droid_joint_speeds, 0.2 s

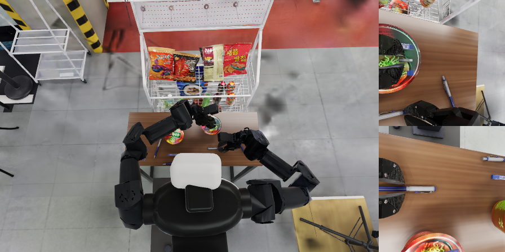R joints -12 -56 37 -122 6 41 62, 331 -172 36, 2 44 -90, 100 -3 0, 16. L joints -63 10 -74 -78 23 48 -45, 462 -145 94, -2 -57 -82, -100 4 0, 11. Camera -11 23 1354, 35 -1 -94, -6 -100 -1

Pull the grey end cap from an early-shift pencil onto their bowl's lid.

[0.02, -0.01, -0.01, -0.02, 0.01, 0.01, -0.02, 0.77, 0.01, 0.01, 0.01, 0.02, 0.01, -0.04, 0.00, 0.78]
